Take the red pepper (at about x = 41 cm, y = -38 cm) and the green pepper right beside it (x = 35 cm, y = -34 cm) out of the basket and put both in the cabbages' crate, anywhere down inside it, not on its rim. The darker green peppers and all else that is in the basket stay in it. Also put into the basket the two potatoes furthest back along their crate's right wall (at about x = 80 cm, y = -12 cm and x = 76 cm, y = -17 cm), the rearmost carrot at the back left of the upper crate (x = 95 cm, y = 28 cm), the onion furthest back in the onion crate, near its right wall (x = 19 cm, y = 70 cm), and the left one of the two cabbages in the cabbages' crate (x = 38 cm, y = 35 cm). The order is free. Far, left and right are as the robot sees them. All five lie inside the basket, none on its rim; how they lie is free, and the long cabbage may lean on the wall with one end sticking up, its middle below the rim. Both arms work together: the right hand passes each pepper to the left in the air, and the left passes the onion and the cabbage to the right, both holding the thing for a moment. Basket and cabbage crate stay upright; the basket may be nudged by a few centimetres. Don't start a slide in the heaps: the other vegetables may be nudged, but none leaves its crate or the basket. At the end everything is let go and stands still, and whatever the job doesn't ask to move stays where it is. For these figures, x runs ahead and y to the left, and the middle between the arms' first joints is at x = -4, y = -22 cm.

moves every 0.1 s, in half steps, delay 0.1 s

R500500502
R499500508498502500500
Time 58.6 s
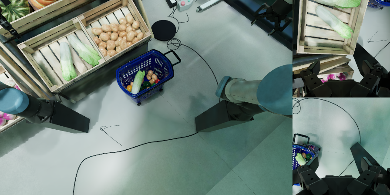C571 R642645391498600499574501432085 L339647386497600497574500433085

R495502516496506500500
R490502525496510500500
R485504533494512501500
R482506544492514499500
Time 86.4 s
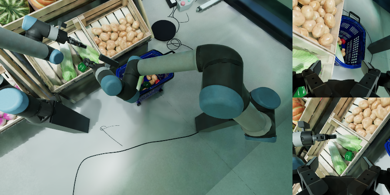C571 R431674362452553570572570496085 L403699411572568511558449436081

L535466509513502469500
L519480506509502483500
L508490503503500494500
hold
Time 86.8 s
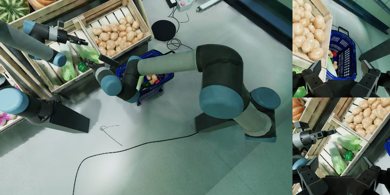C571 R431674362452553570572570496085 L407695412581557515551447432081

hold
hold
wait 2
R505518514498504498500
R523566552491516493500
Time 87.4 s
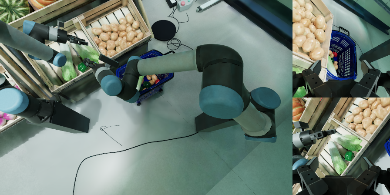C571 R431674362453553570572570496085 L407695412580558515551446433081

R552636606482534483500
R590702653474550474500
R632744677469564467500
R599668618478544478500
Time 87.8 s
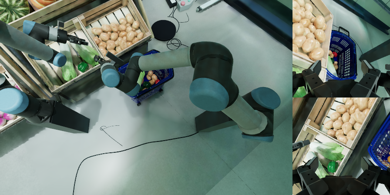C571 R445705386481568571575557467085 L407694412580557515551446433081

R625674615480550476500
R663694618479558472500
R646668604482552474500
R652652583486550475500
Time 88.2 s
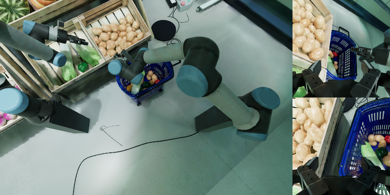C571 R472737407516577562566538435085 L407694412580557515551446433081

R669650571486552473500
R648630561488546477500
R628600541492538479500
R613584528494532480500
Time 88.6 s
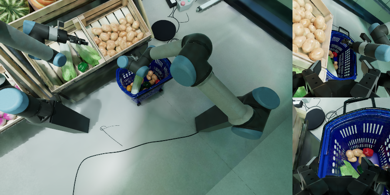C571 R494756417540577550552526418085 L407694412580557515551446433081

R613584526494532480500
R551540510497514492500
R516516501
R506508497
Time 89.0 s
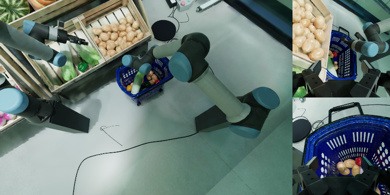C571 R508766421552574542542520411085 L407694412580557515551446433081

R504506498
R504506500
R504506500
R504504500
R502504498
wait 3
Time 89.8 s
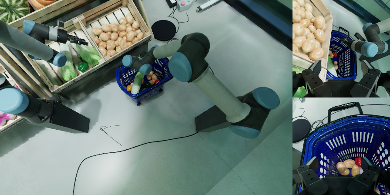C571 R508766420553574542542520411085 L407694412580557515551446433081

hold
R500516502500504500500
R502560504498514500500
R506620503498528502500
R516676499500540502500
R531712491502550502500
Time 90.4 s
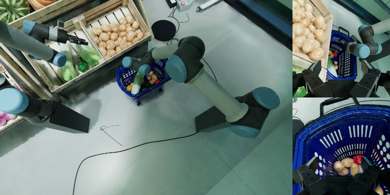C571 R510784421557575533528520406085 L407694412580557515551446433081

R548726478504554500500
R561720464504554496500
R564694456505548493500
R559654459503540494500
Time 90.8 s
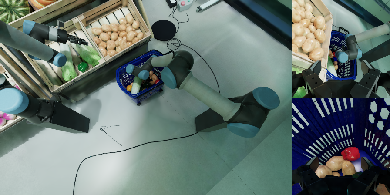C571 R520824415567573514497522403085 L407694412580557515551446433081

R543598468504526496500
R521542486502512498500
R506510497
hold
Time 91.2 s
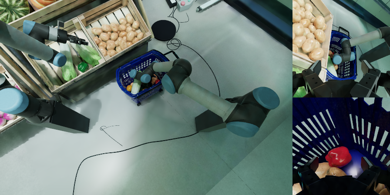C571 R525836411570571508486524404085 L407694412580557515551446433081

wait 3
R502510504
R507520505
R511530509498498500500
R511530509
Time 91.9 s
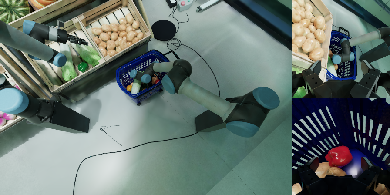C571 R526839412570571508486524404085 L407694412580557515551446433081

R511530509498498498500
R511530507
R508520505
R512520505
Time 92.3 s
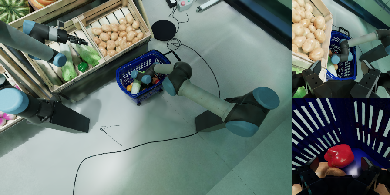C571 R528845413570571508487523404085 L407694412580557515551446433081

R514520505
R518528504
R518526504500498498500
R519528506
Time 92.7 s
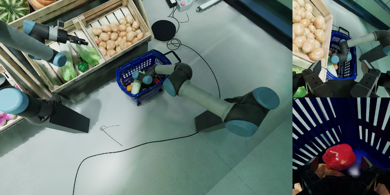C571 R531849414570571508487523404085 L407694412580557515551446433081

R519526506
R512518503
R510512501
R508510501
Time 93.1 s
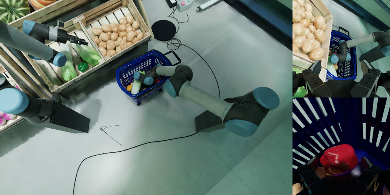C571 R533852415571570508488523403085 L407694412580557515551446433081

R510512503
R510512503
R506508501
R504504502
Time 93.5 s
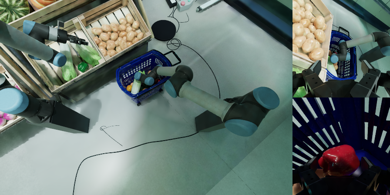C571 R535854415571570508488523403085 L407694412580557515551446433081

R500502500500500500460
R500502500500500500460
R500500500500500500460
R502496498500500500460
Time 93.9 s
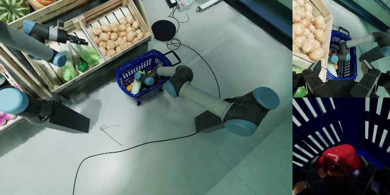C571 R535854415571570508488523403074 L407694412580557515551446433081

R500498500500500500460
R500498500500498500460
R498498500500498500460
R498498500
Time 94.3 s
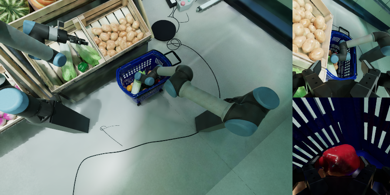C571 R535854415571570508489523403074 L407694412580557515551446433081

R498498500
hold
hold
R482478498
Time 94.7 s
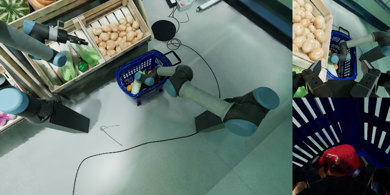C571 R535854415571570508489523403074 L407694412580557515551446433081

R467460495
R453428488
R452412482
R458388482
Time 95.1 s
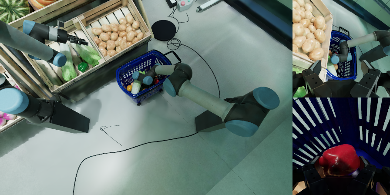C571 R528843413571570509489523403074 L407694412580557515551446433081

R471378485
R485370493
R490368499
R494368503
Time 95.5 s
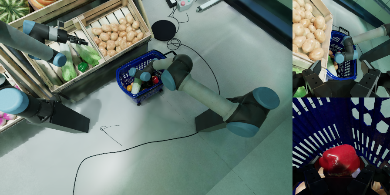C571 R525821411571570508489523403074 L407694412580557515551446433081

R496368502
R490370501500500504490
R482372502501498508490
R462378501502492518490
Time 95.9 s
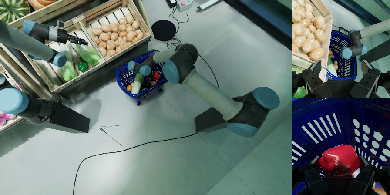C571 R524797411569571509489523403074 L407694412580557515551446433081

R446384503502486524490
R426402503503482532490
R418416505503480536490
R412428504504480540490
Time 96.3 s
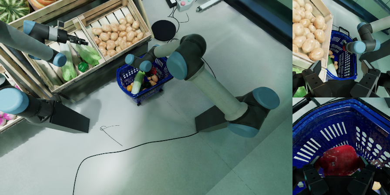C571 R512779412554582516494523403073 L407694412580557515551446433081

R412432504504478540490
R412432502503478538490
R414432502503478538490
R414432502503480538490
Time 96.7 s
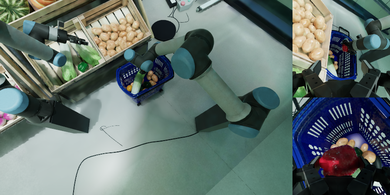C571 R496767412530592524502524403073 L407694412580557515551446433081

R412432502504480540490
R412432502504478540490
R412430502504478540490
R412430502503478538490
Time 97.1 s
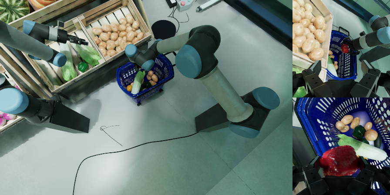C571 R480755413502596528508527404073 L407694412580557515551446433081

R414430502503480538490
R414432502503478538490
R414430504504478540490
R414430504503478538490
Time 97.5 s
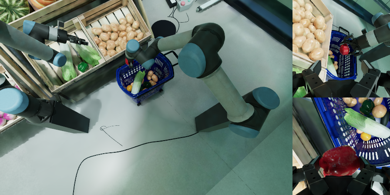C571 R464743413476593528514532406073 L407694412580557515551446433081

R414428506504480540490
R414428506504480540490
R414428506504480540490
R414430504503480538490
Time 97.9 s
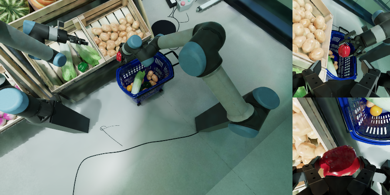C571 R449730413450583525517537409073 L407694412580557515551446433081

R414434504503478538490
R416436503503478538490
R416436503503478538490
R416436503503480538490
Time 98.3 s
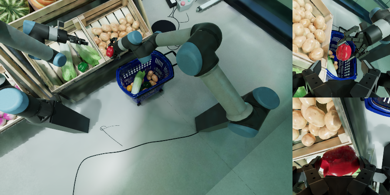C571 R433717413429568518519544412073 L407694412580557515551446433081

R416436503503480538490
R426446503503482534490
R436452502503484530490
R464476503500490518490
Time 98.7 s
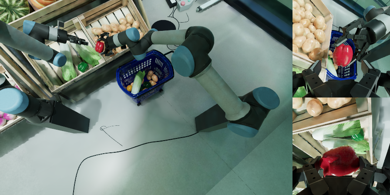C571 R418705413414550510519550416073 L407694412580557515551446433081

R486494503499496508490
R502508502
R502508502
R500508502
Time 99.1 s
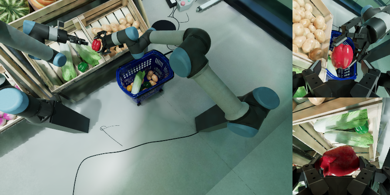C571 R417703414412546508519551416074 L407694412580557515551446433081

R500508502
R500506500
hold
hold
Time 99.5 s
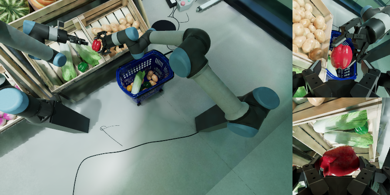C571 R417704414412546508519550416074 L407694412580557515551446433081

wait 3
R486486497
R472472496
R457460494
R455460492
R459466490
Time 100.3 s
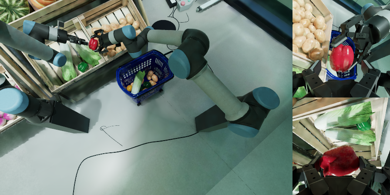C571 R411699413412546508519550416073 L407694412580557515551446433081

R465472491
R473482492
R479484494
R490492495
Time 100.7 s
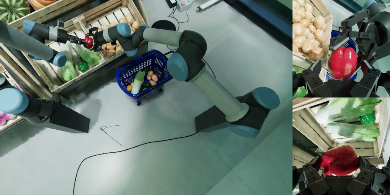C571 R405695412412546508519550416073 L407694412580557515551446433081

R496496496
hold
hold
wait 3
L500500500500500500460
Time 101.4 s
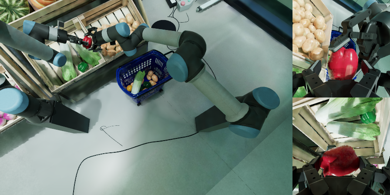C571 R405694412412546508519550416073 L407694412580557515551446433081

L500500500500500500460
L500500500500500500460
L500500500500500500460
R498496496 L498502502500500500460
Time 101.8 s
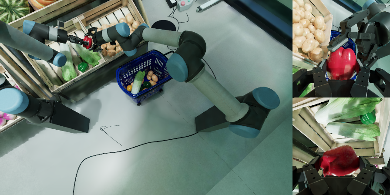C571 R405695412412547508519550415073 L407694411581557515551446432055

R498494496 L498502502500500500460
R498494496 L498502502500500500460
R498494496
R498494496
R498494496
R498494496
R498494496
R498494496
R498494496
R498494496
R498494496
R498494496
R498494496
R498494496
R498494496502500500514
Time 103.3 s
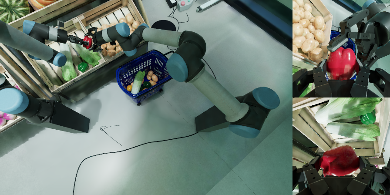C571 R405695412412547508519550415073 L407694411581557515550446432054

R500494496502500500512
R506488495502500500512
R514482495500498500509
R536464495504500498500
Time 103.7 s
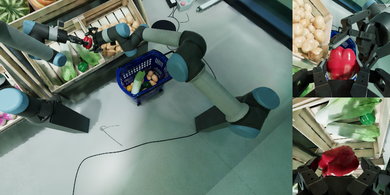C571 R406694412412547509519550416085 L407694412581557515550446432054

R554450495510500495500
R574436495513500493500
R580430497513500493500
R572436500511502493500
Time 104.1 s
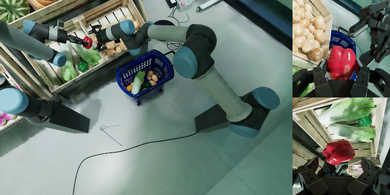C571 R417686410415551511522554419085 L407694412581557515550446432054

R560446501514502495500
R534466503510500497500
R516480505
R503490506
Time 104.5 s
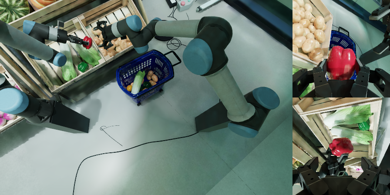C571 R425681409416553514523558422085 L407694412581557515550446432054

R503490506
R503490506
R503492506
R500494504
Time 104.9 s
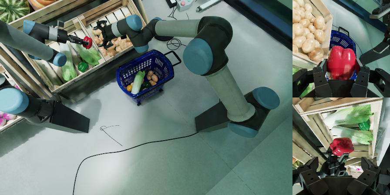C571 R425680410416552514523558422085 L407694412581557515550446432054

R500496502
R500496502
hold
hold
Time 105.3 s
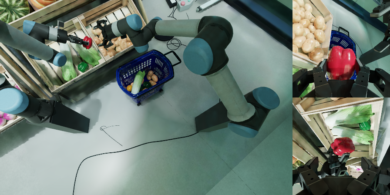C571 R425680410416552514523558422085 L407695412581557515551446433054

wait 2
L496506500498498502490
L480520506495496508490
L457540508489490517490
L430560508484486527490
L408574502479484536490
L387586492476484542490
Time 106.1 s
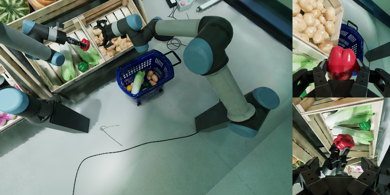C571 R425680410416552514523558422085 L396705413569570515564449442054

L369590475472484547490
L356590457468486549490
L348582437466490549490
L346574419464492549490
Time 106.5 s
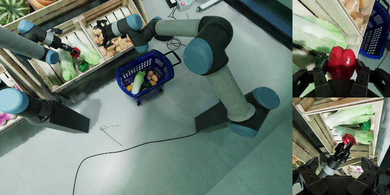C571 R425680410416552514523558422085 L371721407544590504582462457054

L351560407464496545490
L361544402464498541490
L377528404467502535490
L398518413472502529490
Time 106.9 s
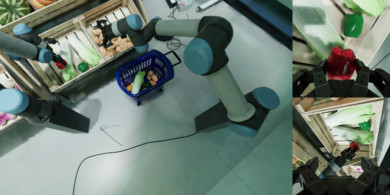C571 R425680410416552514523558422085 L345731390518597482591477466054

L426508430478502522490
L454504454487502513490
L480500480495502507490
L493500495
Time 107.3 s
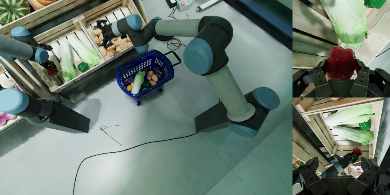C571 R425680410416552514523558422085 L335732381508596472593483467054

hold
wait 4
L500510496
L497522494
L497532492
